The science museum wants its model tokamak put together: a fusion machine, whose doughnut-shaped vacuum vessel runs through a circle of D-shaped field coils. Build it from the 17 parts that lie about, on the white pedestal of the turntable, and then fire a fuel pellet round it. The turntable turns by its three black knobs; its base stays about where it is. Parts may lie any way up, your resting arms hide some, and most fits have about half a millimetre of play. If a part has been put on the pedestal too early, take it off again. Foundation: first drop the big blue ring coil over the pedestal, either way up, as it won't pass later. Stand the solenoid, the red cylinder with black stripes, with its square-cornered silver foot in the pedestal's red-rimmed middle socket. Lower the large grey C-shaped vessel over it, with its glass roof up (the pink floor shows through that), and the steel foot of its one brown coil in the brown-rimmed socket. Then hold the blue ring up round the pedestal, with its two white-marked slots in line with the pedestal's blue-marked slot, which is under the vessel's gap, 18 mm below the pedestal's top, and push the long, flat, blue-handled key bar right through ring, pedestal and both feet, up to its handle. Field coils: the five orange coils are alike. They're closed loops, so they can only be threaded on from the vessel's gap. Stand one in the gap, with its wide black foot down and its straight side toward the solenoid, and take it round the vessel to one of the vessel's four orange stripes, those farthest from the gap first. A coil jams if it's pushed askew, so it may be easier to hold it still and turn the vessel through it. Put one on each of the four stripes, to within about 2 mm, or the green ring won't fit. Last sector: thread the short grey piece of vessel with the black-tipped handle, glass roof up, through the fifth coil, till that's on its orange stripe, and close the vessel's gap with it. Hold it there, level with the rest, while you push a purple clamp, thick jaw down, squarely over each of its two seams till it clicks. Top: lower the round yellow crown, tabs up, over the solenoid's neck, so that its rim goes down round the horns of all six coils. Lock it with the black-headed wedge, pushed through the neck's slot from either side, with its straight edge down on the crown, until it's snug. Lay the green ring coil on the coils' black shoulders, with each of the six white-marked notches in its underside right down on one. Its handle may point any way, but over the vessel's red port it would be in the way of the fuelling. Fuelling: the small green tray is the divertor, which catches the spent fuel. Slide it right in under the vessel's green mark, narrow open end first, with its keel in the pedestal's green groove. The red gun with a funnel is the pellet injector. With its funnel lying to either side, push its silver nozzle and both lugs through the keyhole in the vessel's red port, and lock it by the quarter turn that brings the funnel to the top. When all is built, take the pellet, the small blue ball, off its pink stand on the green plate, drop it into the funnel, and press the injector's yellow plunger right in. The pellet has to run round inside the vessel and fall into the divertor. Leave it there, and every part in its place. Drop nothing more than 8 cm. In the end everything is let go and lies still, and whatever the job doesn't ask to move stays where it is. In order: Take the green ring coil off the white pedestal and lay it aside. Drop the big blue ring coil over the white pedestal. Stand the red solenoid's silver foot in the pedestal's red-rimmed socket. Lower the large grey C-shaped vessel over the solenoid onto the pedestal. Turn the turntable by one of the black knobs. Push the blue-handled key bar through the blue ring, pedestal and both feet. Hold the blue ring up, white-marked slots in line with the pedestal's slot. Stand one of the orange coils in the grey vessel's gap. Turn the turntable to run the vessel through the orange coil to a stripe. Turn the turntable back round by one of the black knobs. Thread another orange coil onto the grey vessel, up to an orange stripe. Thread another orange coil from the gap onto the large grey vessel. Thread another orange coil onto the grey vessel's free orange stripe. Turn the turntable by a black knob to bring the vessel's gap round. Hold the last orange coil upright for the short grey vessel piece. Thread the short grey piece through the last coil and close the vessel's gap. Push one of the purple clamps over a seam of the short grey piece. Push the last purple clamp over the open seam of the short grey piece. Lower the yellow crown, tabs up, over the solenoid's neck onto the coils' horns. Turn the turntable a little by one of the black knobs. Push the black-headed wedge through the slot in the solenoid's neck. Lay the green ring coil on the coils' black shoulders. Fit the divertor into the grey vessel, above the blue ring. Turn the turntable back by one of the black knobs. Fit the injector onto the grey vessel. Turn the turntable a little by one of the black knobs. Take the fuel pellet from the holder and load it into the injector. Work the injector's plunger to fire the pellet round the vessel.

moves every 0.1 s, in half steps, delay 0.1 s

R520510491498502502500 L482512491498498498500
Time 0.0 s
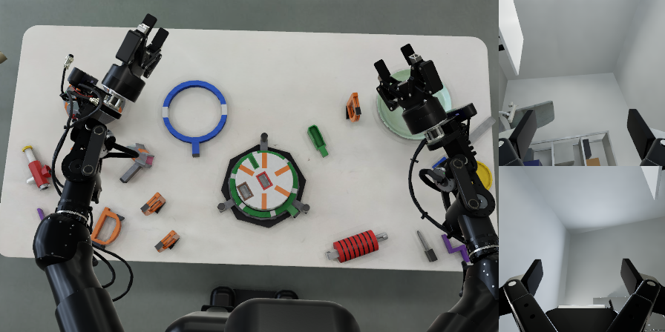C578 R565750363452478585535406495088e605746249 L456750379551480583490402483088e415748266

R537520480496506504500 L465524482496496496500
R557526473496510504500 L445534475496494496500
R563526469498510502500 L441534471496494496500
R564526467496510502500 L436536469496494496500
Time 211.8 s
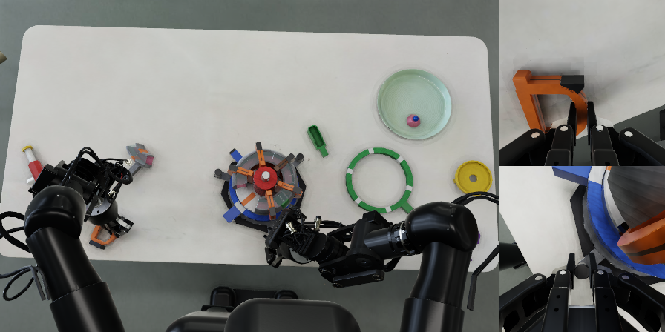C578 R509831280461589524448500414019e577727273 L418837282506595469590482461013e419722276

R457502490498496500500 L498500500500502500488e488502495
R474502491
R488502493
R496502492
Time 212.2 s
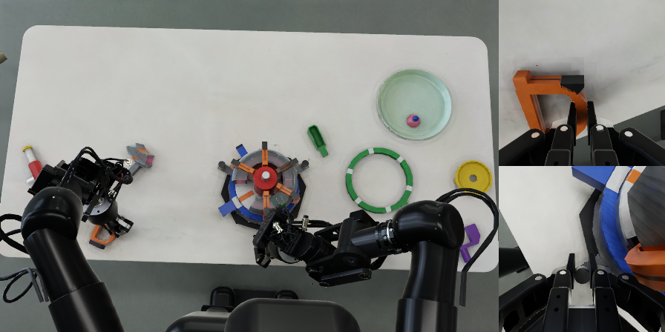C578 R503831280461589523449500414019e573729274 L418837282505595469590482460013e418722276

R498502492
R498502492
R498502492 L500492500
R498502492 L500484500
R498502492 L500486502
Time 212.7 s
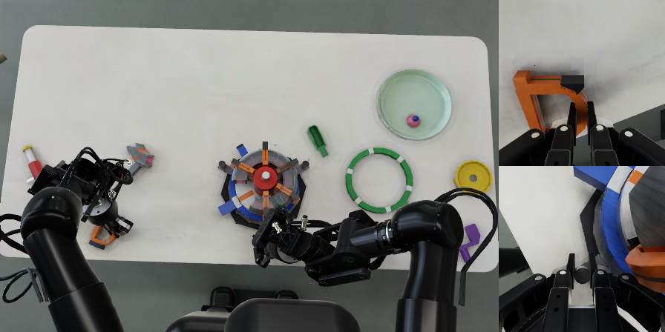C578 R503831280461589523449500414019e573729274 L418836282506595469590482460013e417721276

R500502492 L498488502
R500502494 L498486500
R500502494 L498482500
R500502494e508508498 L498482500
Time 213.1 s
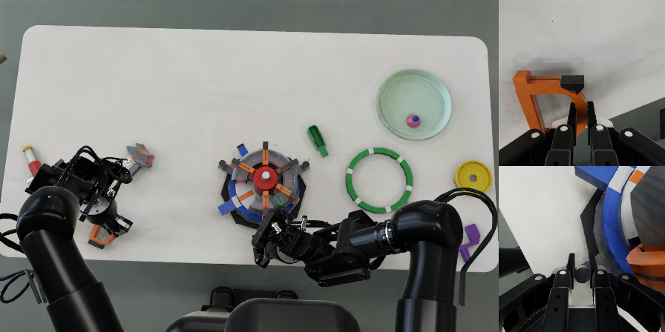C578 R503831280461589523449500414019e573729274 L418834282505595469590482460013e417719276

R500502494e510510498 L498482500
R500502494 L498488502
R502502494 L498494502
R502502494
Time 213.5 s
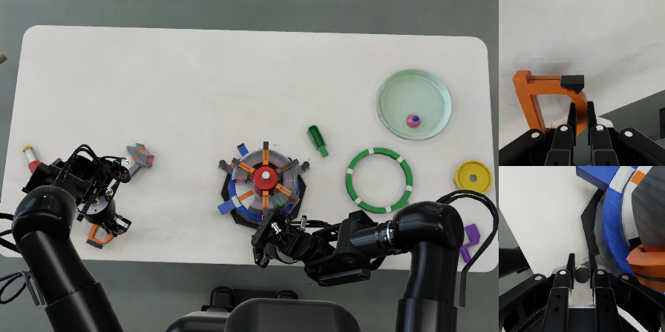C578 R503831280461589523449500414019e574730273 L418832282505595469590482460013e416716275

R502502494
R502500494
R502502494
R502502494
R500502494
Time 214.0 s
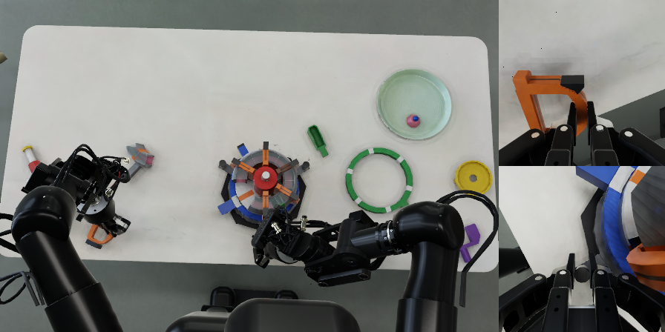C578 R503831280461589523449500414019e574730273 L418832282505595469590482460013e416716275

R500502494
R502502494
R502502494498498500509
R500502494498498500509
R502502498500500500505
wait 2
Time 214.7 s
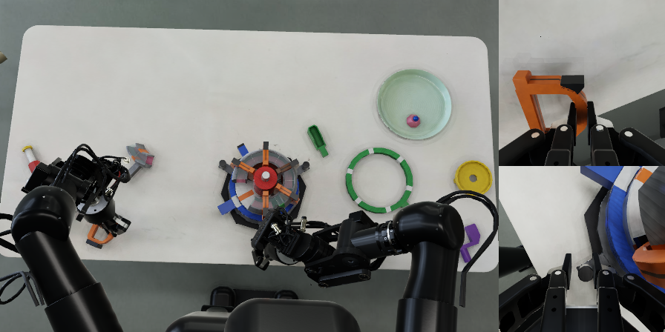C578 R503831279460589522450499414027e574730273 L418832282505595469590482460013e416716275

hold
R508486498
R514472495
R514466493
R512464495
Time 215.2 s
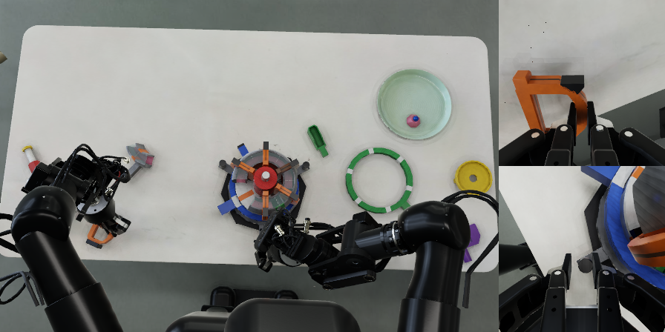C578 R504828278460589522450499414027e576727273 L418832282505595469590482460013e416716275

R512456491500496498500 L502490510506506498490
R510450492500492496500 L505480520510510498490
R505442484502478496500 L512474533516520495490
R503436476502468494500 L516474543520526493490
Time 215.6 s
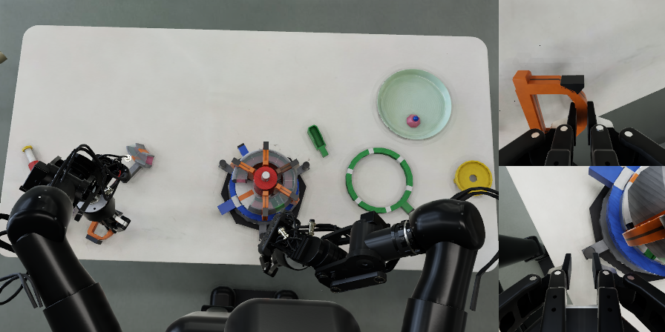C578 R507819274461590518455499411027e578720273 L418829285505596473587483454013e416713275

R505438484506464494500e498424494 L522474547520528491490
R506444492508464496500 L526476545522530491490
R510448504512464497500 L532476542521530489490
R509446512514466501500 L534474538519528489490
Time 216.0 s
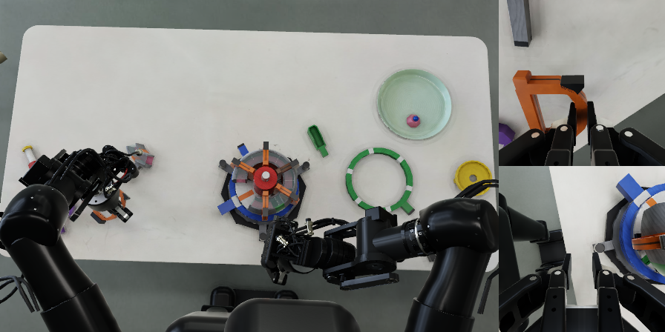C578 R508807269460591510484503401027e580705271 L423823295507599489572487432013e416706273

R509446522516468505500 L536472538519528489490
R507446528518468507500 L540472536519530489490
R509446528518470509500 L542472532519530489490
R509446526518470509500 L544472530517530489490e489484489
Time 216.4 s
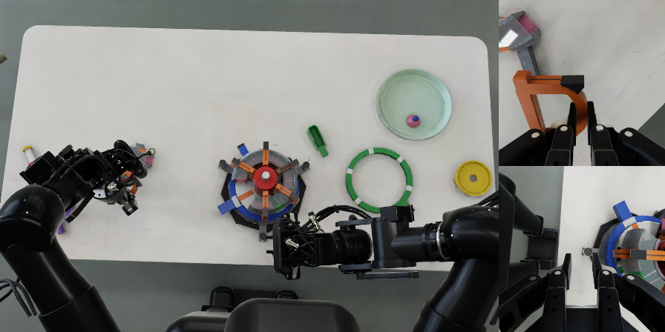C578 R509796273453588509509515401027e585696266 L431818303513599501555493417013e415702272

R513448521518470509500 L545470526517530489490e489484489
R515450517520470509500 L549468524517528487490
R521452511518470507500 L551466518517530487490
R522454509518470507500 L551466516517530487490
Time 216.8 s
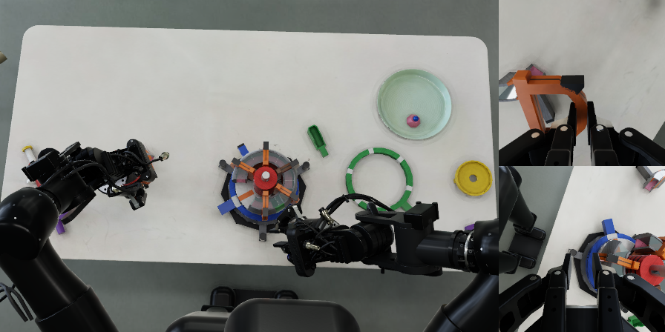C578 R512786274446584507530528409027e592690259 L440811308522597509535501406013e414698270

R524452507518470505500 L553464511515530489490
R526452503518470505500 L553464509515532489490
R520446501518468507500 L554464505515532487490
R518442499518470509500 L554464499515532487490
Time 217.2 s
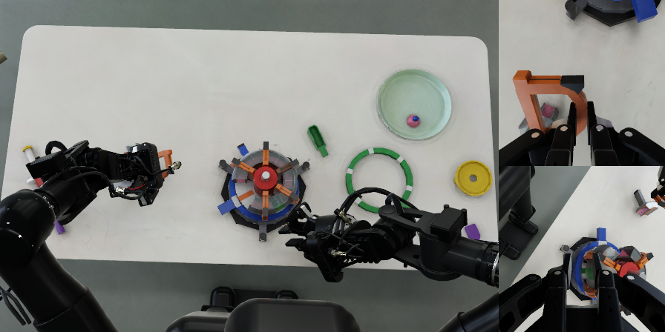C578 R516778274442581504548538421027e598686252 L449805310531594514516509402013e414695269

R508432504521472511500 L556462493513532487490
R500428504521472513500 L556462491513532487490
R489424513519470513500 L551464487513532489490
R483426519517472513500e489476487 L549466484511530489490
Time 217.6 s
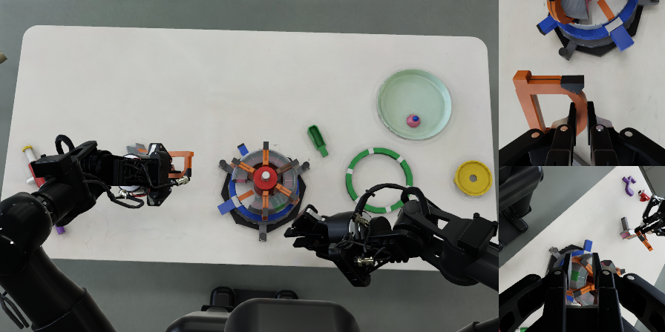C578 R517764273435576499562552441027e603684244 L461797309543589514491520402013e414692267

R487450519512482509500e482474493 L533478488508518492490
R479464527510482502500 L531478484508520492490
R466462540512474499500 L539472478510526492490
R470470536510478502500 L531476482506520494490
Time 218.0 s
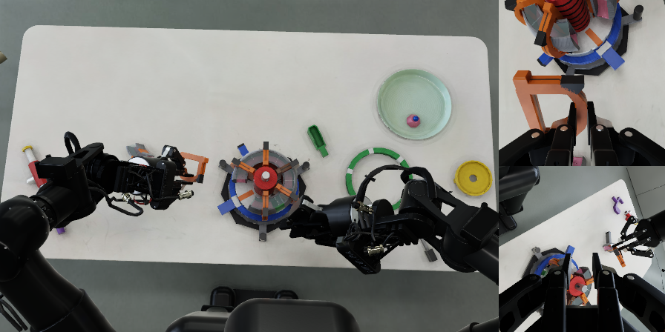C578 R514755277432573495567559454027e599680245 L467793306550586512478526406013e414690265

R463508518504488500500 L525480483506518494490
R448534507502492498500e446494541 L529478479506522492490
R442542503502492496500e438496543 L533476476506522492490
R470528503 L534474468508528492490
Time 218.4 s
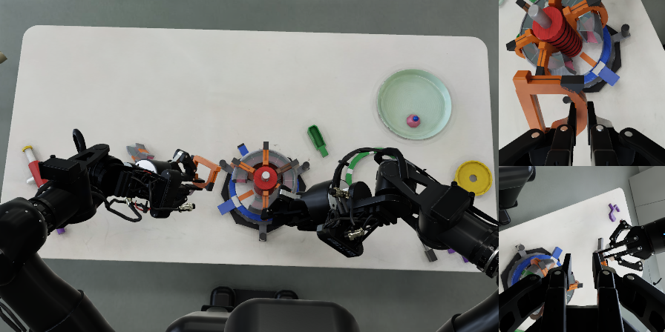C578 R505757281433574491571560463027e591680252 L473788302555583508466532412013e414688264

R490508500 L540470460510532490490
R496498502 L540468456510534490490
R496498502 L538468452510534490490
R496498502 L532472452508532492490
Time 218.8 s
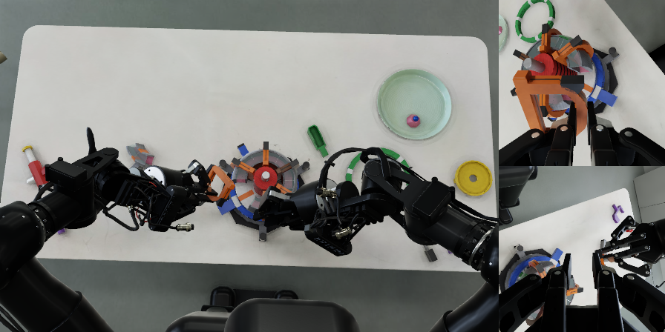C578 R503760281435575490572559464027e587680254 L481781293562579499446541426013e413686263

R498496502 L526478457506528494490
L520484465504522494490
L519490469502518494490
Re492492496 L515494475502514496490
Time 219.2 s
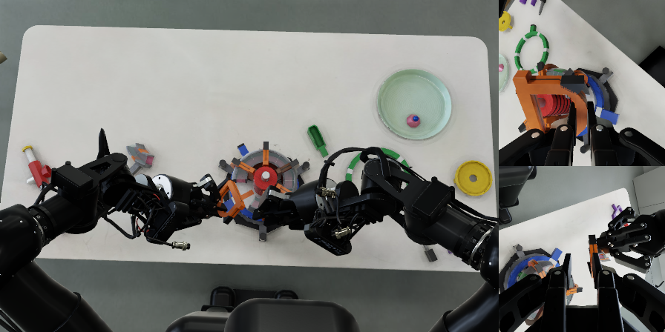C578 R503759281434575491572559464027e587679254 L485778286564576491437546438013e413685262

Re492492496 L513496477500512498490
L511498479500510498490
L509498482502508498490
L509498484500508498490
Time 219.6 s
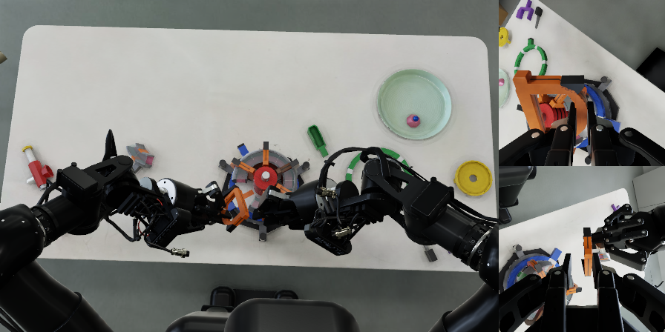C578 R503759281434575491572559464027e586679254 L487778283564576488433547442013e414685262

L509496484500508498490
L509498486500508498490
L506498490
L504500494
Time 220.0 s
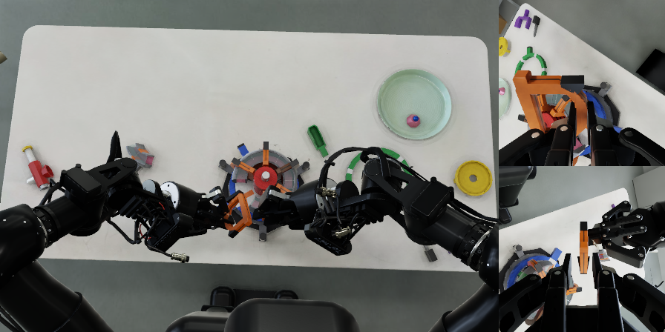C578 R503759281434575491572559464027e586679254 L488777281564575485431548446013e414685262

L502500496
L502500496
L502500496
L502500496
L502500496
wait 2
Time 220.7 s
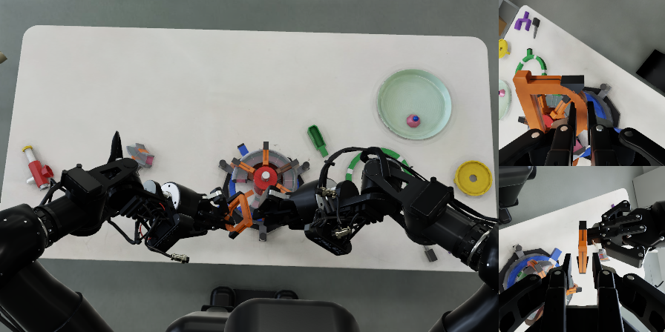C578 R503759281434575491572559464027e586679254 L488777280564575485431548446013e414685262

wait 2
R490510498
R482518497500500502500
R486520495
R488518495
R488514497
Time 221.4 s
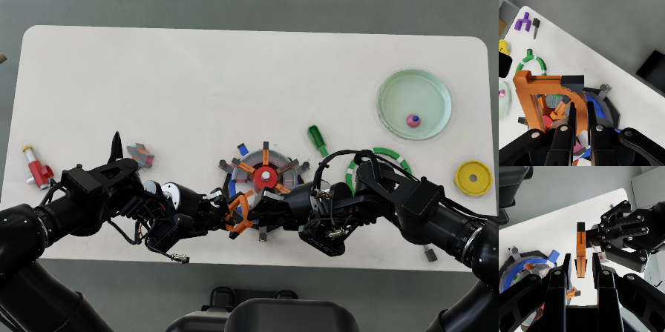C578 R500762281433574491571560464027e584680256 L489777280564575485431548446013e414685262

R490514494
R492512496
R492512496
R492512496
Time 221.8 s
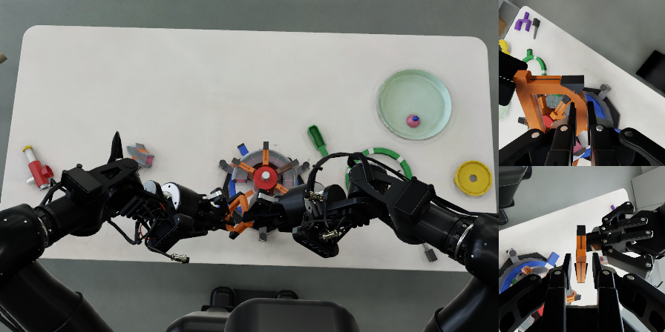C578 R498764281433574491571560464027e582680258 L489777280564575485431548446013e414685262

R494510498
R498506498
hold
R500500500500500500473
